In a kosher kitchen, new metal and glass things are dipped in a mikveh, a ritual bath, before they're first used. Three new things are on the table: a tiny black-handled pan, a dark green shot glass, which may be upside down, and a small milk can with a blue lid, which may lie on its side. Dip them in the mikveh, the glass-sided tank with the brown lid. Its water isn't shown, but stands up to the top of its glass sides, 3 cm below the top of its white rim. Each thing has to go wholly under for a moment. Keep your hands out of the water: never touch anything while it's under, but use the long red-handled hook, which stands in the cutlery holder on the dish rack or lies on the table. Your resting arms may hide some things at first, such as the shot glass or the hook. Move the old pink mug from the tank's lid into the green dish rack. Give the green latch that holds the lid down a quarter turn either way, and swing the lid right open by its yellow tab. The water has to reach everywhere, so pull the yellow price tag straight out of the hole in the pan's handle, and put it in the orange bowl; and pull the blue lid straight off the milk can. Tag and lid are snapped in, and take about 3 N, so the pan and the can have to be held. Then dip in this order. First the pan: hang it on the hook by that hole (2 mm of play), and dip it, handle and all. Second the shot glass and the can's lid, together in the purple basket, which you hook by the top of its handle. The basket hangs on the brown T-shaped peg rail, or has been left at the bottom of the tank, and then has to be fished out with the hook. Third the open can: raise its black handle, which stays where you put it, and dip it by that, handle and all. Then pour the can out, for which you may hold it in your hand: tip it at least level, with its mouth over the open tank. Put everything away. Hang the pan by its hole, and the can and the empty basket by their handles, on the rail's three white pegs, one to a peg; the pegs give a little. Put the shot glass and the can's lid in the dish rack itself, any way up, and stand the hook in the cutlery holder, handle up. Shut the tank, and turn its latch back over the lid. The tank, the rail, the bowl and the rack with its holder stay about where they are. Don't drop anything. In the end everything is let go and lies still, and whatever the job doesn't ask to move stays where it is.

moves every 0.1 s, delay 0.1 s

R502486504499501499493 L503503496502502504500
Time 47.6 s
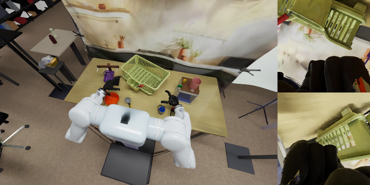C559 R565734373416538539459502409098e569691249 L456708396599515499506468594094e396692284

R503471508498502498493 L506505492503503509500
R504461510499502498500 L507506490504504510500
R502474506 L505504492503503506500
R502476506500501499500 L505504492502503506491
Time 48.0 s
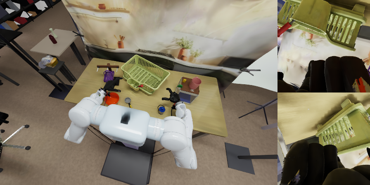C559 R566724376418540540456500410092e571690249 L457710393596526496513465593094e395691284

R503470507498502498500 L507505490503504509491
R504461510499502497500 L508506490504504510500
R503473507 L505504493502503506500
R503474507500501499494 L505504492502503506500
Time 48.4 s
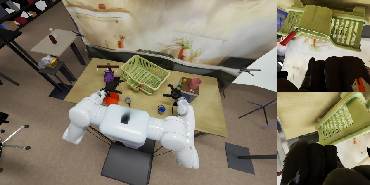C559 R567713378420543541454499411092e573689250 L460712390592537493522463590086e394690283

R504470508498502499494 L507506490504504509500
R504461511499502498500 L508506489504505510500
R502474507 L505503493502503506500
R505474507499502497500 L505504492502503507491
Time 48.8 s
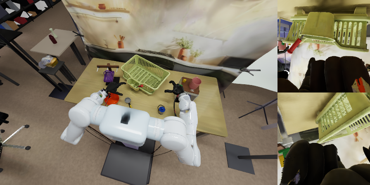C559 R569702381421545542451497413086e576689253 L462714387587548490531461587086e392688282

R510471508496504496500 L507507489504504511491
R510465510498504496500 L508506489504504510500
R515469510497505496491 L510507488504505511500
R520471510495507494491 L511509486505506514500
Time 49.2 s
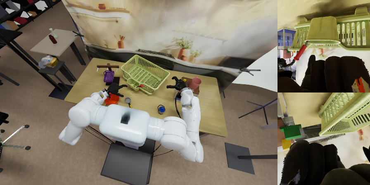C559 R573692384426551544446495416083e581687258 L465717383579561489541462583077e390687282

R515479507497505495500 L508505489504504509500
R516483507496505495496 L508505488504505509491
R524486507492508494500 L510509485505506514491
R532484509492510492493 L512509483505507515493
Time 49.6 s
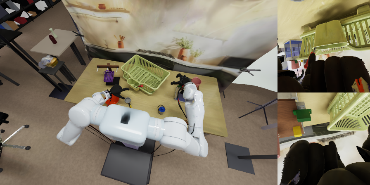C559 R582683387436561546436492423072e589682266 L468720378564576489555466576068e388685281

R533488508491510491495 L512508483505507514500
R522493505494506494500 L508505489504504509500
R522494506494507495494 L509504489504504508500
R530496506491510493494 L509508487505505512500
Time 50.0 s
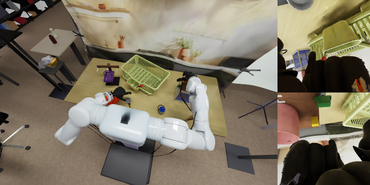C559 R593680390448572546427490433062e596674274 L472723373549587491565471570064e386683282

R525494505494507494500 L509505489503504509500
R525494505493507494494 L509505488503504509491
R531496505490510493494 L509507487505506512491
R524493506494507494500 L509504489504505509500
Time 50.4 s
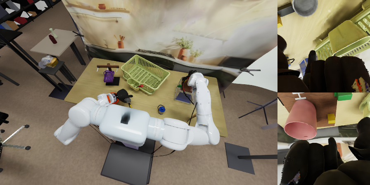C559 R606678391462582542418491444054e600668281 L475727368533594493574478564055e385683283

R524494506494507494494 L509504490504504509500
R531496505491510493494 L510506488505505512500
R524495505493508494500 L510504489503505509500
R523495506493508494494 L510504489504505509491
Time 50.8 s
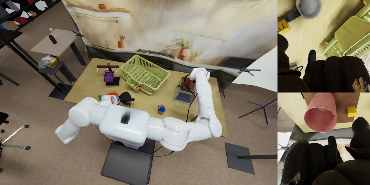C559 R616676393474589538411494455047e602662290 L478729363519598497580486558055e385684285

R530495506491510493494 L510507488506505512491
R524495506494507495500 L510504488503505508500
R523495506494507495494 L510504489503505508500
R526496505492508494494 L508505491505504511500
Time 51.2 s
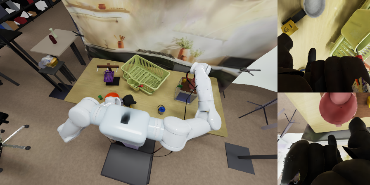C559 R626674395485594531406497465039e601658297 L481731360505600502585494553046e387685287

R523496505493507495500 L511504488503504509500
R512498503496504498500 L511504488503505509492
R503500501e503492502 L510505489504505510492
Re504493498 L510505490504505508500
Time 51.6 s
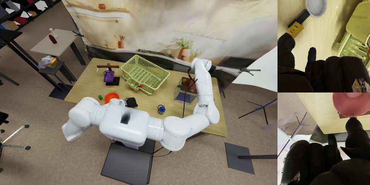C559 R632673396492597525404499472035e600655303 L483734356490599508588505548040e390688289

R502499499 L507503493502503504500
L505503495501502504495
L504503495502502506495
L505503494502502505500
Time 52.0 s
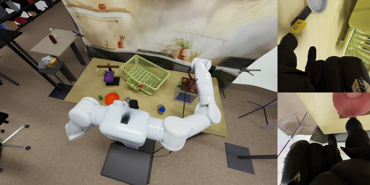C559 R633673396493597525404500472035e601654303 L486735353481597512589512544033e393691290

L505504494502502505500
L505504495502503505500
L505503495502503505500
Re503495497 L503502497501501503500
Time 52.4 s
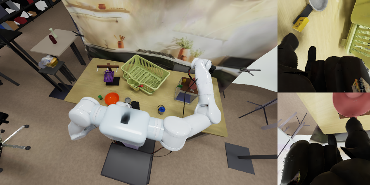C559 R633673396493597524404500472035e601654303 L487737351475596516589516542033e396693290

Re503495497 L502501498
hold
hold
hold
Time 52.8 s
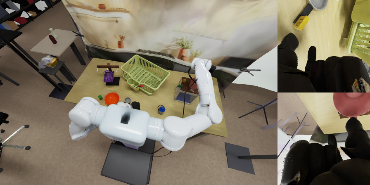C559 R633673396493597525404500473035e601653302 L488737350474595516589517542033e397693290

hold
R499514497
R500524494
R499521494
R499516496
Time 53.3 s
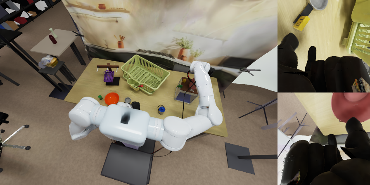C559 R633680395493597524404500473035e602655300 L488737350474595516589518542033e397693291

R499515498
R499514497
R499511498
R500510499
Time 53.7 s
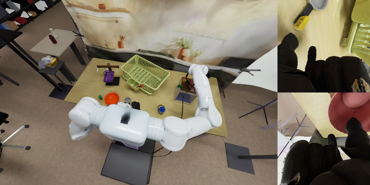C559 R633684394493597524404500473035e602657298 L488737350474595516589518542033e397693291

R500509500
R499505500
R499505500
R499507500
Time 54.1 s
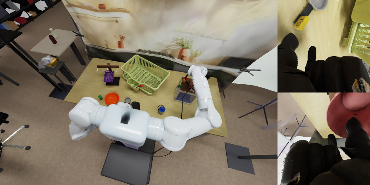C559 R633687394493597524404500473035e601658298 L488737350474595516589518542033e397693291

R499508500
R499508500
R499505500501500500467
R499503500501500500467
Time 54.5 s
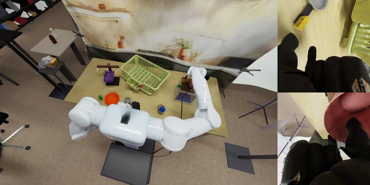C559 R633690394493597525404500473019e601659297 L488737350474595516589518542033e397693291

hold
hold
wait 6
R499487501
R497474501
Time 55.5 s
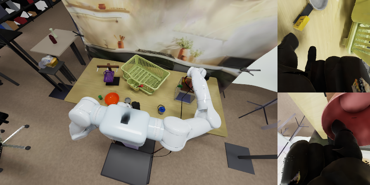C559 R632690394492597524404499473002e601658297 L488737350474595516589518542033e397693291

R487470508501496499500
R477476513501492499500
R474482514500492500500
R473484514500493500500
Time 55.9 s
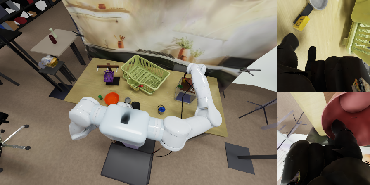C559 R626681397491597524406500466002e601656300 L488737350474595516589518542033e397693291

R470484515501492499500
R469484516501491499500
R481489511500494500500
R480489511500495500500
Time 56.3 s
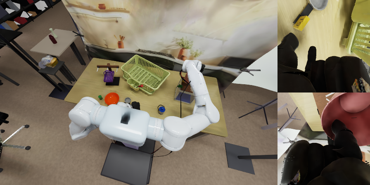C559 R615675402489597523410500456002e599655304 L488737350474595516589518542033e397693291

R474487513500493500500
R469485516501491499500e496491513
R480489510501495500500e499491508
R481488510500495499500
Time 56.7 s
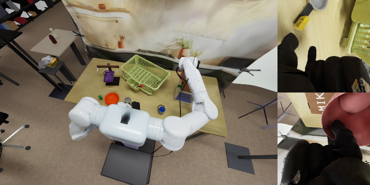C559 R605671407486596522415500448002e598653309 L488737350474595516589518542033e397693291

R475486513500493499500
R469485516501491500500
R481490510500495500500
R481490510500495500500
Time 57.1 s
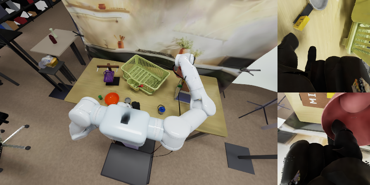C559 R595667412484596521420500440002e595651314 L488737350474595516589518542033e397693291

R476487513500493500500
R469484515501492500500e492488515
R481489510501495499500e497488509
R482490510500495499500
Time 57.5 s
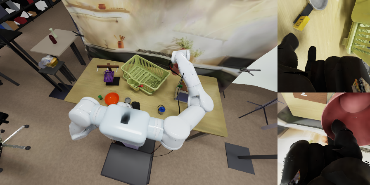C559 R585663416482596519426500433002e592649319 L488737350474595516589518542033e397693291

R475489513500493500500
R469486516500491500500
R470492516500492499500
R469498517501492500500
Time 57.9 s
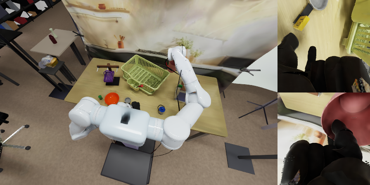C559 R574659421480597517433499425002e588646324 L488737350474595516589518542033e397693291

R477501512500494500500
R481508511500495500500e493498506
R478516513500495499500e492501506
R484515509500497499500
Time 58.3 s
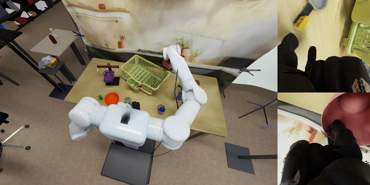C559 R564661427478596516441500420002e584646328 L488737350474595516589518542033e397693291

R488520506500497500500
R490527507
R487532507499498500500
R488532507500498499500
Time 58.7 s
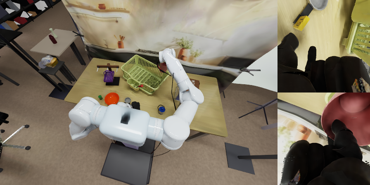C559 R557672430478596514444500417002e581650329 L488737350474595516589518542033e397693291

R491533506500498499500
R491536505
R495523504
R494523504500499500500
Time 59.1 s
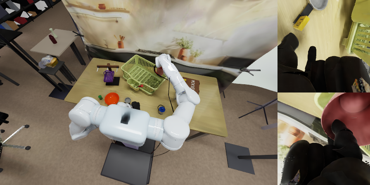C559 R554683432478597514446500416002e578655329 L488737350474595516589518542033e397693291

R492528506501498500500
R490537505
R494524503
R494522504499499499500
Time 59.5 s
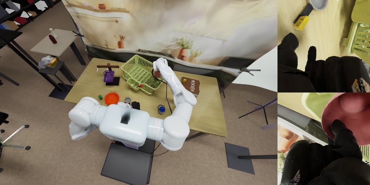C559 R550695434477596514448500415002e575660328 L488737350474595516589518542033e397693291

R493527507500498499500
R490536505
R495524503
R495523503500499500500
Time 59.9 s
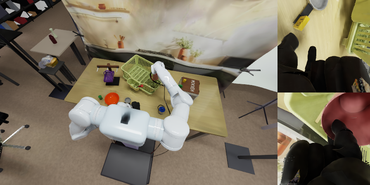C559 R547706436477597513449500414002e571664329 L488737350474595516589518542033e397693291

R494527506
R493532503499499500500
R495523503
R498518502
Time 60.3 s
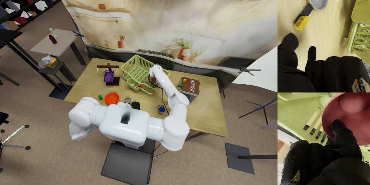C559 R544716438477596513451500413002e567667329 L488737350474595516589518542033e397693291

R498516501
R499515500
R500508501
R500507501
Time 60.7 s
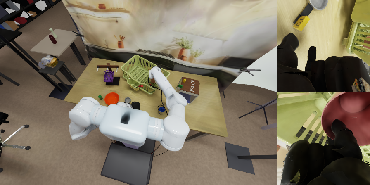C559 R544722438477596513451500413002e564669329 L488737350474595516589518542033e397693291

R500507501
R500508500
R500507500
R500507500
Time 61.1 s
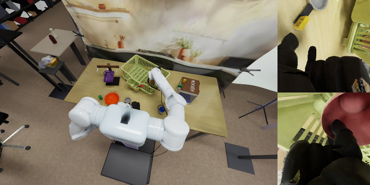C559 R544725438477596513451500413002e563670329 L488737350474595516589518542033e397693291

R500507501
R500505501
R500502500500499499531
R500500500500499499531
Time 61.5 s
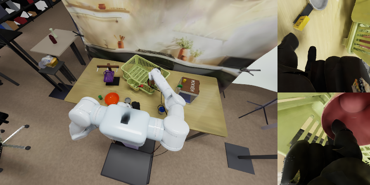C559 R544727438477596513451500413007e563670329 L488737350474595516589518542033e397693291

R500500500500499500517
hold
hold
hold
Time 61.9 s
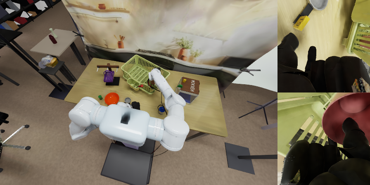C559 R544727438477596513451500413028e563670329 L488737350474595516589518542033e397693291

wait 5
R500487500
R500475500
R504468499500500499500
R507470495500500497500
R515477486499500495500
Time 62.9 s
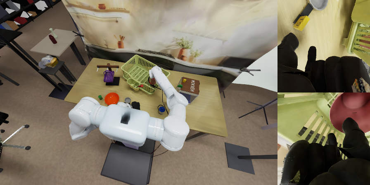C559 R545718437478597512452499413028e567668328 L488737350474595516589518542033e397693291

R520484479497499494500
R522488478497500493500
R521487478497499493500
R520487477496499493500
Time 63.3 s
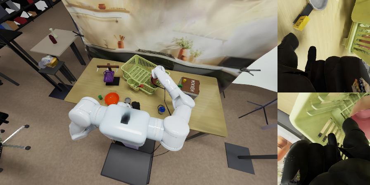C559 R554711428487599507452500412028e577665324 L488737350474595516589518542033e397693291

R522488478497500493500
R521488478497499493500
R522488476496499493500
R522488477497499493500
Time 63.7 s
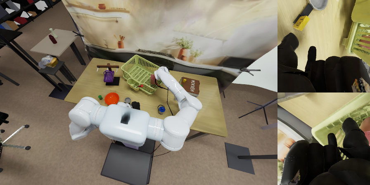C559 R564706418498600501452500412028e585662319 L488737350474595516589518542033e397693291

R522488477497499493500e515497485
R522488476496500493500e515497485
R521489477496500494500
R522489477497499494500
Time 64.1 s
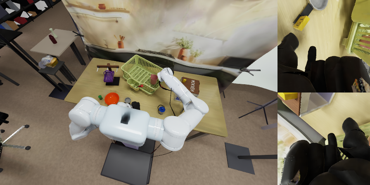C559 R572702410506600497453500412028e591660314 L488737350474595516589518542033e397693291

R522488477497500493500
R520489478497500494500
R512493487498499496500
R510495489498500497500
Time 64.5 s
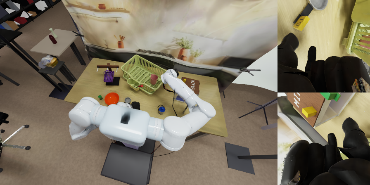C559 R581698401515599493453500412028e597657308 L488737350474595516589518542033e397693291

R510495489498500497500
R511495489498500497500
R508496491498500497500
R506497492
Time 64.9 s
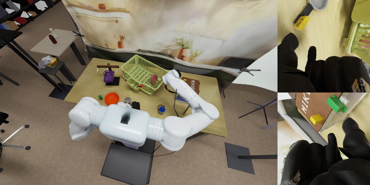C559 R585695396520598490453500412028e600655304 L488737350474595516589518542033e397693291

R505498494499500498500
R505498494
R504498495
R505498494499500498500
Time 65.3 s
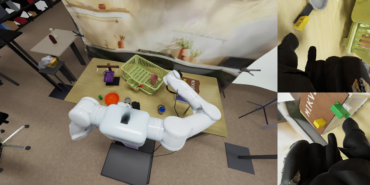C559 R587694394521597489454500411028e601654303 L488737350474595516589518542033e397693291

R504498495
R502499497
hold
hold
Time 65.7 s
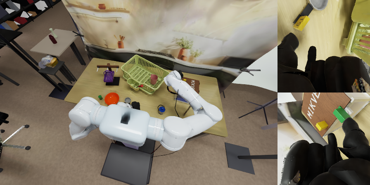C559 R588694393523597489454500411028e602654301 L488737350474595516589518542033e397693291

hold
R508507497
R513512494
R514514493
R507509496
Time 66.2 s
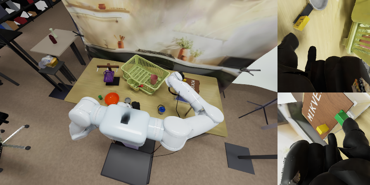C559 R592696392523597489454501411028e603654299 L488737350474595516589518542033e397693291

R504508497499501500500
R505509497
R506510497
R505508498
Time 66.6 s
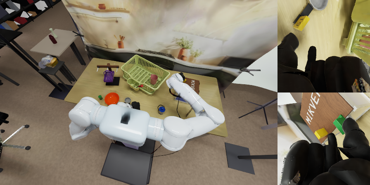C559 R594700390523597488453500412028e603654297 L488737350474595516589518542033e397693291

R503508498
R503508499
R503509499
R503508499
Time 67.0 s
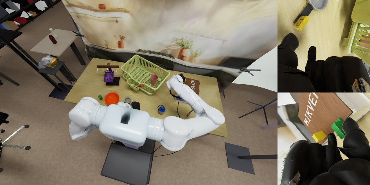C559 R595702390523597488453500412028e603654296 L488737350474595516589518542033e397693291

R502505499499501500470
R502502499500501500470
R501500500500500500492
R501500500500500500492
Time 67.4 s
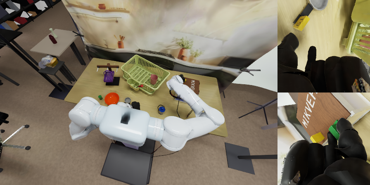C559 R595704390523597487453499412012e604654295 L488737350474595516589518542033e397693291

R502500500500500500492
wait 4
R501500500500492500492
R501500500500484500492
R501500499501482500492
R502500499501482500493
R502500498500482500493
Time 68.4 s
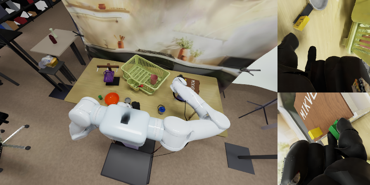C559 R595704390525597493474500403012e606651289 L488737350474595516589518542033e397693291

R502500498500482499493
R502500498500483499493
R502500498500483500493
R503500498499482500493
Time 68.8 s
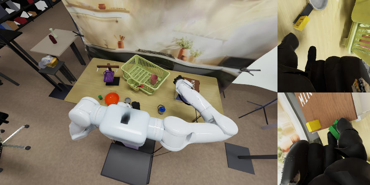C559 R594704390526597501505500400012e609646280 L488737350474595516589518542033e397693291

R503500498499482499493
R503500499500483499493
R503500499500482500493
R504500499500482500493
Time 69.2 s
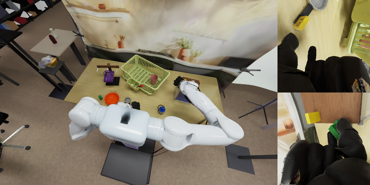C559 R594704389525597507530500404012e610643276 L488737350474595516589518542033e397693291

R504500499500483500493
R504500499500483500493
R504500499500483500493
R505500499500483500493
